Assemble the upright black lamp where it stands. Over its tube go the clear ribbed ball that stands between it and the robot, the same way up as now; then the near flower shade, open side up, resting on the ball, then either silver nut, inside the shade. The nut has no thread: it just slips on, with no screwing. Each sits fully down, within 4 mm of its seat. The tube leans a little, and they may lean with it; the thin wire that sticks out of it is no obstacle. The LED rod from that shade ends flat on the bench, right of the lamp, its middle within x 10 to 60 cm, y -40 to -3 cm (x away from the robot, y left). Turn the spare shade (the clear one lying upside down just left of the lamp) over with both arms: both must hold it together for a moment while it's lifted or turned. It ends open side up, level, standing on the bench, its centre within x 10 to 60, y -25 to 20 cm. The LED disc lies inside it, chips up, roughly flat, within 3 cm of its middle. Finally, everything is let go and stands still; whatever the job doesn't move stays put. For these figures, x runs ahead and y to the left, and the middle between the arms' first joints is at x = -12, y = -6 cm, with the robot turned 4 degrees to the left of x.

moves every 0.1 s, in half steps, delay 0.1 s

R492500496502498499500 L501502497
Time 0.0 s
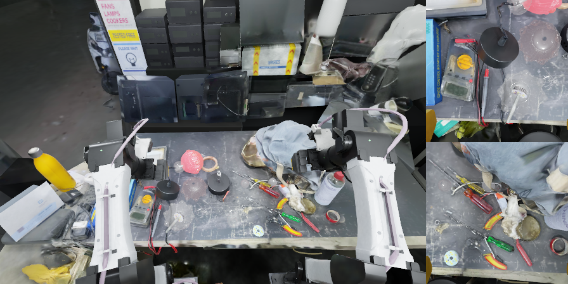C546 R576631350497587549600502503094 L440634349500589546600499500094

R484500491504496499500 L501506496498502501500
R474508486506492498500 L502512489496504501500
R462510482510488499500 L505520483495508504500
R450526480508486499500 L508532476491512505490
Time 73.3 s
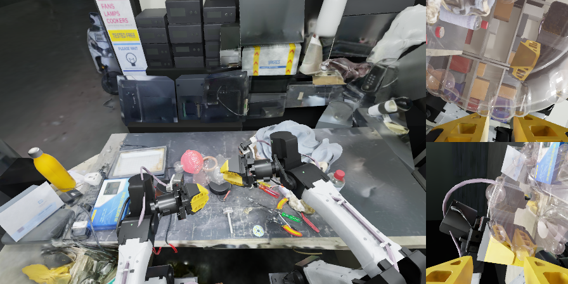C546 R502623338402520506521597510034 L491634327594511531503403526016

L507506483499508498490
L508504482501508497490
L507502485503508497490
L507502485501508497490
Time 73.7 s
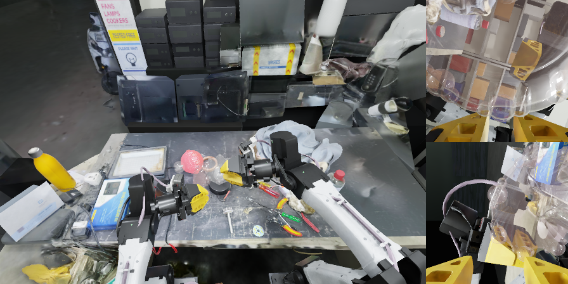C546 R502623338402521507521597509034 L491634327594511531503403526016

L508506482499508496490
L508504482499508498490
R494500502 L508506482499508496490
R491500503 L508506482499508498490
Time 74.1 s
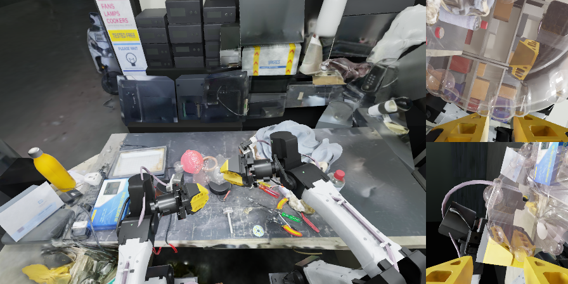C546 R502623338402521507521597509034 L491634327594511531503404526016

R479502506499500503500 L508506482499508498490
R468506505498498505500 L508508482499508498490
R456512503495498504500 L508504482501508497490
R456522503490500501500 L508504482501508497490
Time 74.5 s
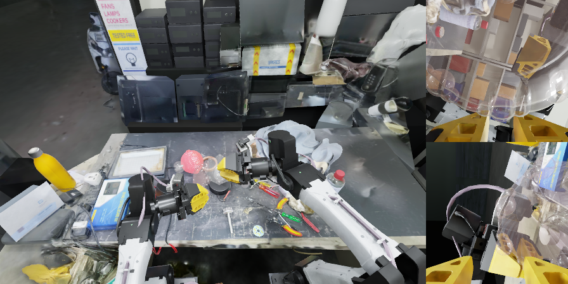C546 R498622340402517507518598513034 L491634327594511531503404527016

R467522503489500500500 L508506482501508497490
R473518503491502499500 L508506482499508498490
R473516503493502498500 L508508482499508498490
R474514499 L508508482499508498490
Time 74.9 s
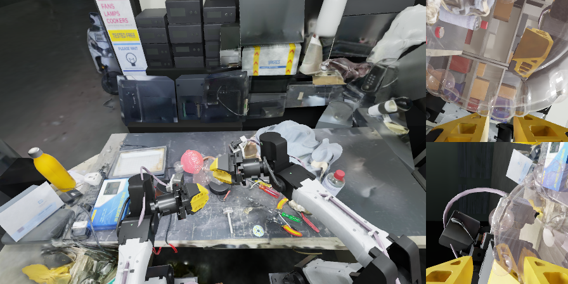C546 R493623340402517507517598510034 L491634327594511531503404526016

R478514499 L508506482501508497490
R481512500 L508506482499508498490
R479512501 L508506482499508498490
R478512499 L508506482499508498490
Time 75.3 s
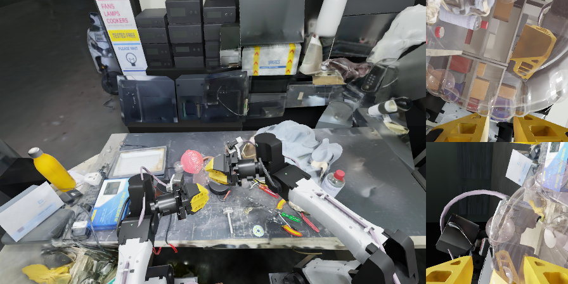C546 R491624341402517507518598509034 L491634327594511531503404527016

R482510498 L508506482501508497490
R486508497 L508506482501508497490
R489506498 L508506482501508497490
R491506499 L509508484499508498490
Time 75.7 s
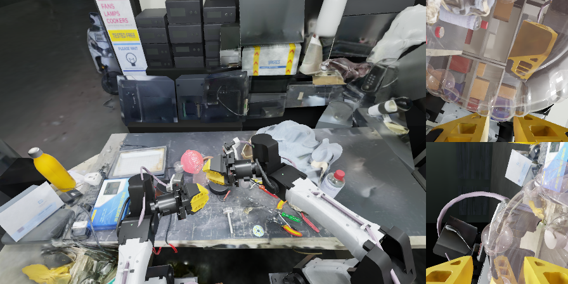C546 R489625341402518508518598508034 L491634327594511531503404526016

R493506498 L509508484499508498490
R495504498 L508508482499508498490
R494504496 L507508483499508498490
R494504496 L507508483499508498490
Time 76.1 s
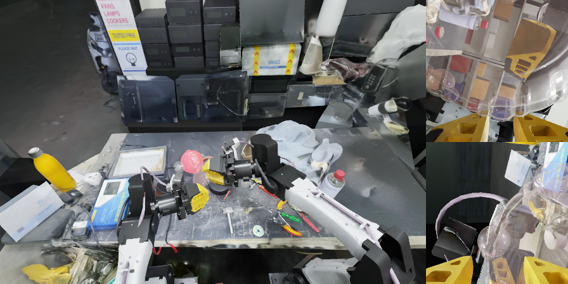C546 R489625341402518508518598508034 L491634327594511531503404526016

R494504496 L508506482501508497490
R494504496 L508502482503508497490
R494504496 L507504483501508497490
R497504497 L507510483497508497490
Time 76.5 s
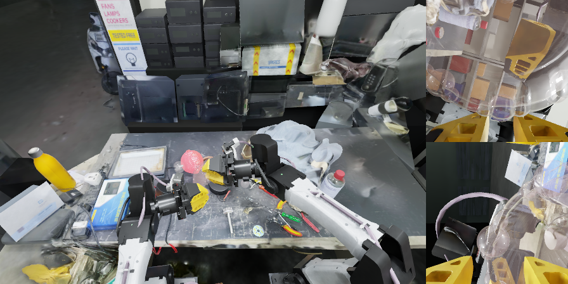C546 R488625341402518508518598508034 L491634327594511531503403525016

R497504499 L508508482497508497490
R497504499 L508506482499508498490
R497504499 L508506482499508498490
L508506482499508498490
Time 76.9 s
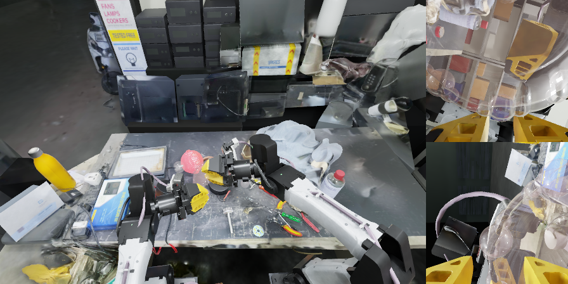C546 R488625341402518507518598508034 L491634327594511531503404527016

L508506482501508497490
L508506482501508497490
L508506482501508497490
L507508483499508498490
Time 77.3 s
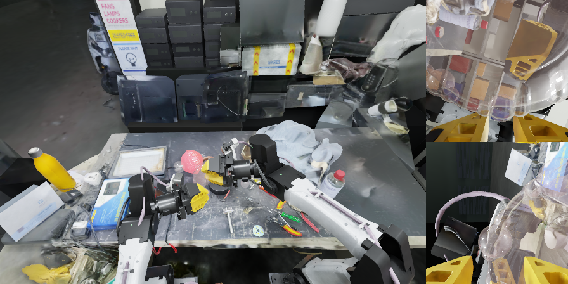C546 R488625341402518507518598508034 L491634327594511531503403526016

L507508483499508498490
L508506482499508498490
L508504482501508497490
L508504482501508497490
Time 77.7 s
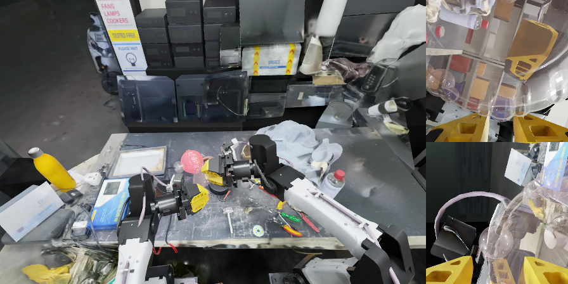C546 R488626341402518507519598508034 L491634327594511531503404526016

L507504483501508497490
L507506485501508497490
L507504483501508497490
R498492505503500503500 L508504482501508497490
R495484510506500504500 L508504482501508497490
R495494510 L508506482499508498490
R497500510 L507506483499508498490
R498498507 L507506483499508498490
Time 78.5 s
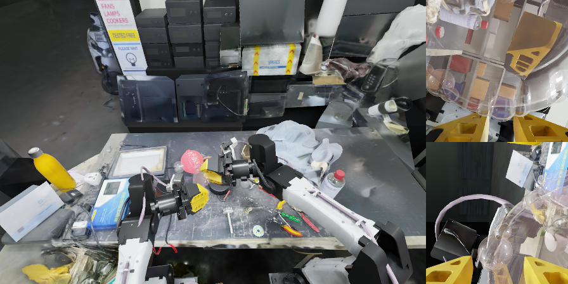C546 R487625342402516508517598510034 L491634327594511531503404527016

R499498504 L508502482503508497490
R501498502503500501465 L508502482504508499490
R503496501503500501465 L507504483501508497490
R503498501500500500487 L507506483499508498490
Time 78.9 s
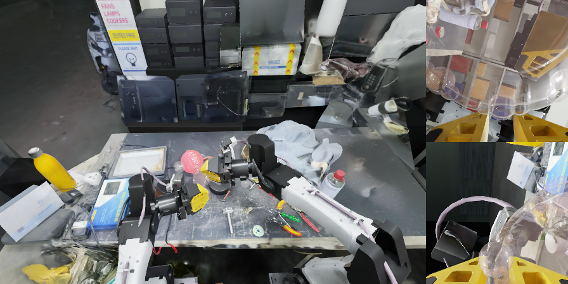C546 R486626343402516508517598510008 L491634327594511531503404526000

R504494501502500499492 L507504485501508497500
R504490501503500501492 L507504485499506498500
R500500500500500500492 L500500500500500500500
hold
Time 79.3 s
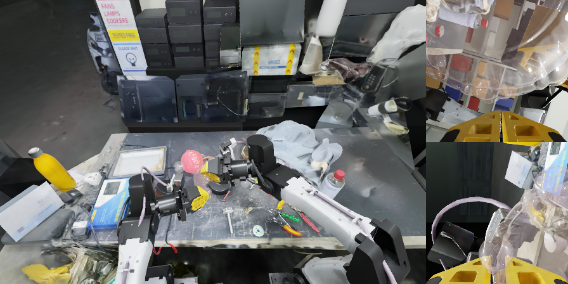C546 R486627343402517508518598509008 L492634327595511530503403525000

hold
R501492497 L502498495
R501488497 L502498495
R501488497 L502498495
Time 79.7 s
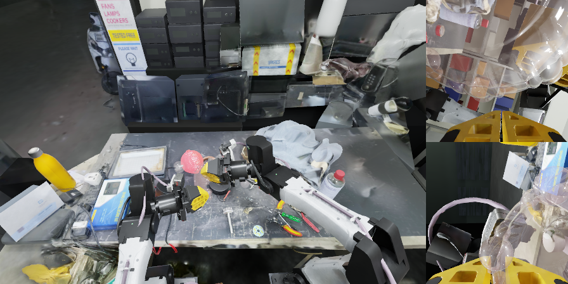C546 R486628343402518508518598508008 L492634327595511530503404526000

R501488497 L502498495502502499530
R501488497 L502500495502502499530
R501488497 L504504492502502499520
R501488497 L505508490
R501488497 L504514488
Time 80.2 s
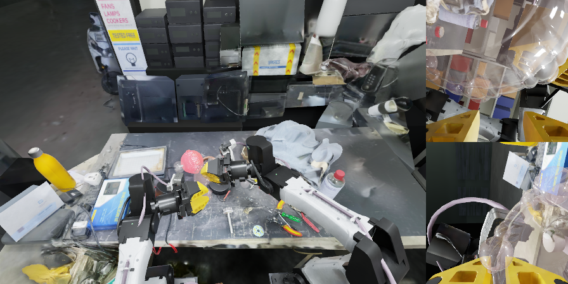C546 R486628343402518508518598508008 L492634328595511531503403524031

R501488497 L504522488
R501488497 L506526492493500498500
R501488497 L509528495491500499500
R501488497 L512530498489500500500
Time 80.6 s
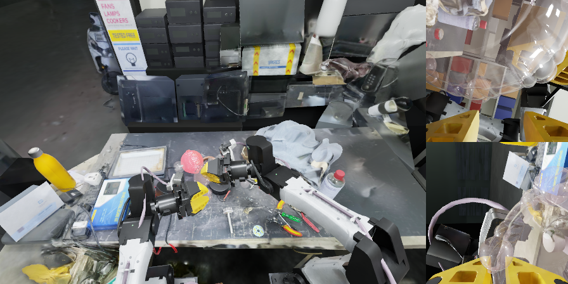C546 R486628343402518508518598508008 L492634328595510531503402521031

R501488497 L515530499489500500500
R501490497 L512528498489500500500
R501490497 L510528499487500498500
R501490497 L507526495489500498500
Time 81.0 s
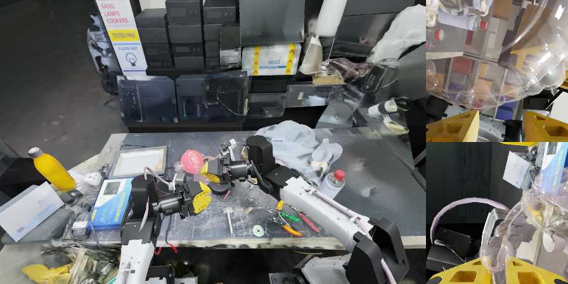C546 R486628343402518508518598508008 L493635328595510531504402521031

R501490497 L506524494489500498500
R501490497 L504524494489500500500
R501490497 L504522494489500500500
R501492497 L504522492491500499500
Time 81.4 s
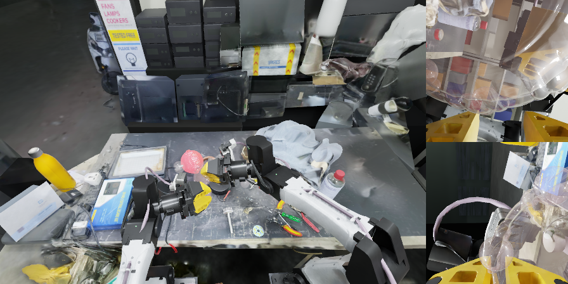C546 R486628343402518508518598508008 L493635328595510531503403522031

R501492497 L504520492492500501500
R501492497 L504522494491500499500
R499492498 L504520494492500501500
R500494500 L504520492494502500500
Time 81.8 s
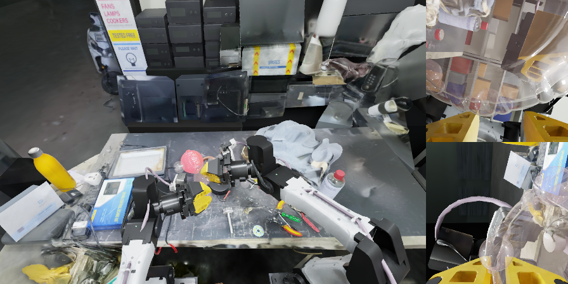C546 R486628343402517508518598509008 L493635328594510531503403523031

R500494500 L504518492494502500500
R500496500 L506516492
R500496500 L506516492
R500496500 L506516492
R500496500 L504516492
R500496500 L504516492
R500496500 L503516490
R500496500 L505514490
R500496500 L505516490
R500496500 L504516492
R500496500 L504516492
R500496500 L504516492
L504516492
L504516492
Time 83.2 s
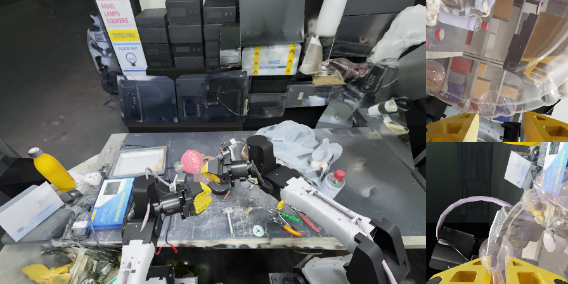C546 R486627343402517508518598509008 L494636328594511531503403524031

L505516490
L505516490
L504516492
L504518494
L502520495494500500500
L503522497494500500500
L501524497494498500500
L501524497492498501500
L503528497490498501500
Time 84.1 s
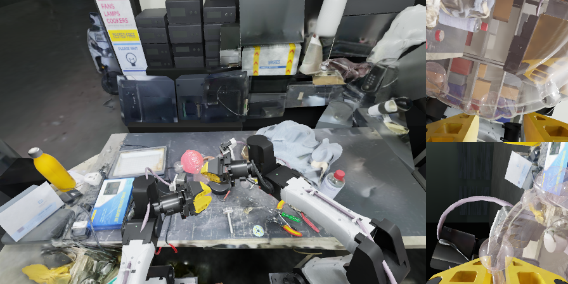C546 R486627343402517508518598509008 L493636329594511532503403523031

L503526497492500501500
L502524495492500501500
L504524494491502499500
L504524494492502501500
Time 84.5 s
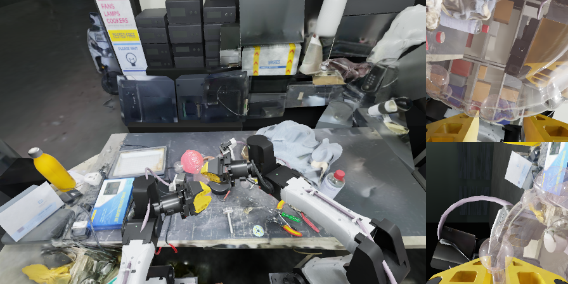C546 R486627343402517508518598509008 L493636329594511533503403524031

L504524494492502501500
L504522494494502500500
L504520494
L504520494
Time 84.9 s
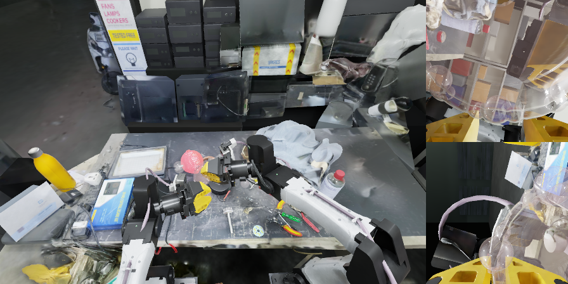C546 R486627343402517508518598509008 L493636329594511533503403524031

L504520492494502500500
L504520492494502500500
L504520494
L504520492
L504520492494502500500
L504520492494502500500
L504520492
L504520492
L504520494
L504518494
L502512495
L502510495
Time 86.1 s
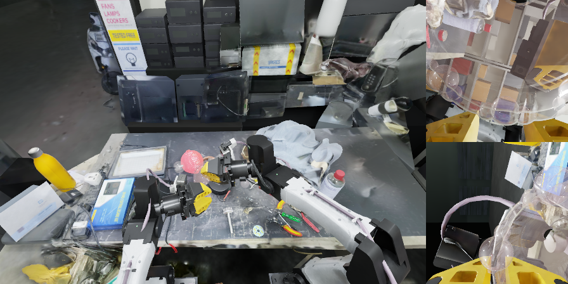C546 R486627343402517508518598509008 L493638329594512532503403526031

L501510496
L501510497
L501510497
L501510497
